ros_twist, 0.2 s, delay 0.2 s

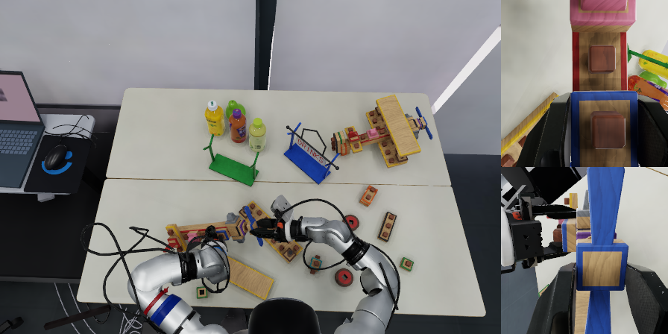R 290 52 178, 14 93 -35, 78 -32 -54, 31. L 288 174 127, 70 18 -69, 61 34 72, 31. Camera 41 49 1048, 44 2 -90, 2 -100 -2

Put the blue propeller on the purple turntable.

right_twist: {linear: {x: 0.000, y: 0.005, z: -0.004}, angular: {x: 0.00, y: 0.00, z: 0.00}}
right_gripper: {position: 0.016}
left_twist: {linear: {x: 0.000, y: 0.000, z: 0.000}, angular: {x: 0.00, y: 0.00, z: 0.00}}
left_gripper: {position: 0.017}
